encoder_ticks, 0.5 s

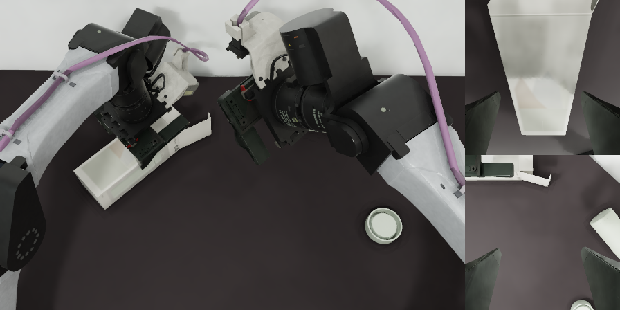R joints 34 93 95 -48 -7 -7, 340 -63 246, 50 48 -72, 69 -72 0, 87. L joints -24 126 111 -70 2 23, 383 148 76, 6 -6 -100, -73 -68 0, 86. Camera 5 -3 849, 42 -3 -91, -1 -100 3
2433,3108,3131,1499,1967,1964,87,1773,3484,3316,1247,2070,2310,86

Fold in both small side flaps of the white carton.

2433,3108,3131,1499,1967,1964,87,1773,3493,3259,1297,2071,2305,87
